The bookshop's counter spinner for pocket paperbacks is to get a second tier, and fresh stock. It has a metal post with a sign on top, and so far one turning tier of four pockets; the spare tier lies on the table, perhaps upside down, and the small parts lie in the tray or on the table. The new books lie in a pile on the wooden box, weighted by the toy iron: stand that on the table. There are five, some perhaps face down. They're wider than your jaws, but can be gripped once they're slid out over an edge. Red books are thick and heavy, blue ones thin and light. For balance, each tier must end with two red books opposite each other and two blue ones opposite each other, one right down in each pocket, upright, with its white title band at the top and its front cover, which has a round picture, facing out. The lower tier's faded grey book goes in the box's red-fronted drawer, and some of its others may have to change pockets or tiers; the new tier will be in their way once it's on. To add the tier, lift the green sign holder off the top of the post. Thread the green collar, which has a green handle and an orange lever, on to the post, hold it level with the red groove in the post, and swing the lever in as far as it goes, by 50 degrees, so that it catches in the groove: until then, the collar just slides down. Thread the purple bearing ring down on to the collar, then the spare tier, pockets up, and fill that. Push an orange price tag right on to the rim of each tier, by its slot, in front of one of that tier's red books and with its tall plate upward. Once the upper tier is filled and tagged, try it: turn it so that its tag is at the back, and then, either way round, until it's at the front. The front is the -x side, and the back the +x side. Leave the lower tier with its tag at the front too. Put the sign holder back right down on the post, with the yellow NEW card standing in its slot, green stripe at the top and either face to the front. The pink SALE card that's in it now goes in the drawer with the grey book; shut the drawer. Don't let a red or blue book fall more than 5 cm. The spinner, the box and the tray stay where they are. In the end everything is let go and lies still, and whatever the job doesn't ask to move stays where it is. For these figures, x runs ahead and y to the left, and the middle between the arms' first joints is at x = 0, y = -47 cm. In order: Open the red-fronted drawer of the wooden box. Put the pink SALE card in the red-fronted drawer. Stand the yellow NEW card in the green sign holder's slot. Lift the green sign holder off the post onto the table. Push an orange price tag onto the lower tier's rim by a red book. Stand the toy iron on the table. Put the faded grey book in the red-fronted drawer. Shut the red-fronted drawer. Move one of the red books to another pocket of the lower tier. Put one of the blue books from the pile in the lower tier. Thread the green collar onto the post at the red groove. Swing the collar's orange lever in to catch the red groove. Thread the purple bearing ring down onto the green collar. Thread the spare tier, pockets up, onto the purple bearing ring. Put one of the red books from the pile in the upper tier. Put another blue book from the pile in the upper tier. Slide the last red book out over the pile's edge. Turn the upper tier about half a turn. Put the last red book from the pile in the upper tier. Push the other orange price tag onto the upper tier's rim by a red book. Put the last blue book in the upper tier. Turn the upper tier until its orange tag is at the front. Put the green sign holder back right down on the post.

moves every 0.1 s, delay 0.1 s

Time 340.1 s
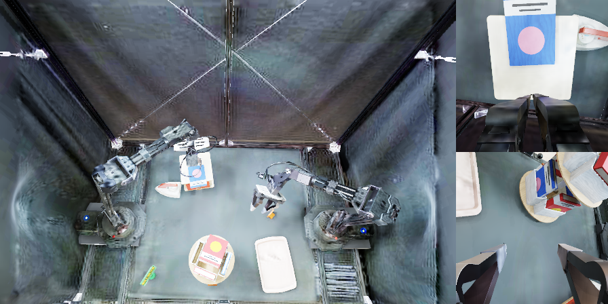C563 R536768316449568448419442503055 L468773383501600497599500514000

R501508502513480495500
R501508501512481495500
R501508501512481495500
R500508502512481495500
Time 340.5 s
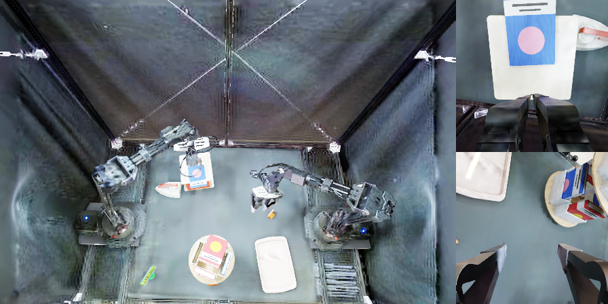C563 R538770317465580451418449475055 L468773383501600497599500514000

R500508502513481494500
R501508502513481494500
R501508501512480494500
R500507502512481494500
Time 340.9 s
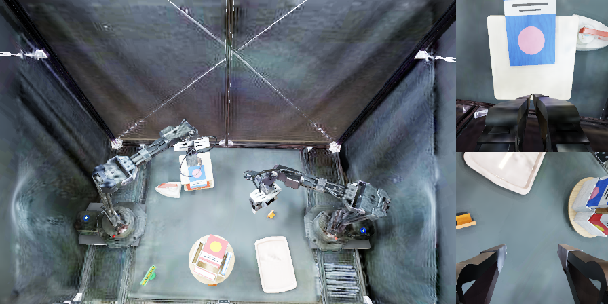C563 R539772318479588458422459453055 L468773383501600497599500514000

R500507501512481493500
R500507501513481493500
R500508501512481493500
R500507502512481493500
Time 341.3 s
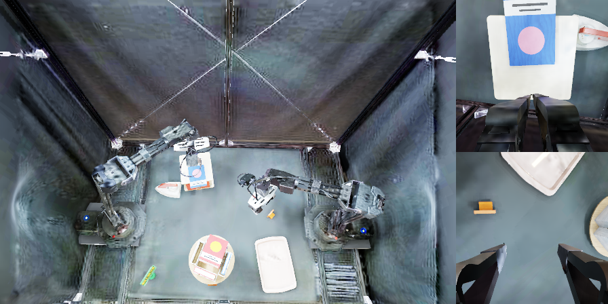C563 R541774320497596471433476429055 L468773383501600497599500514000

R506517506506489490500
R512527510501498488500
R516532513498503487500
R520537513496505486500
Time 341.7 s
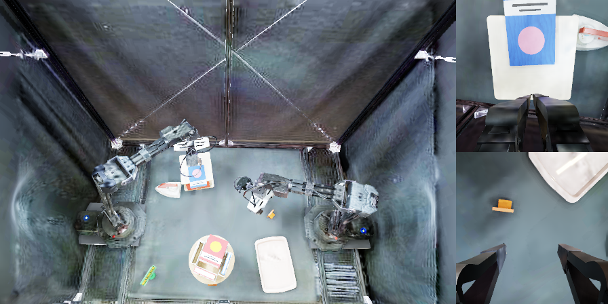C563 R543778321509597479441488420055 L468773383501600497599500514000

R521538511495506485500
R519535508494505486500
R514525504496504490500
R512522501496502491500
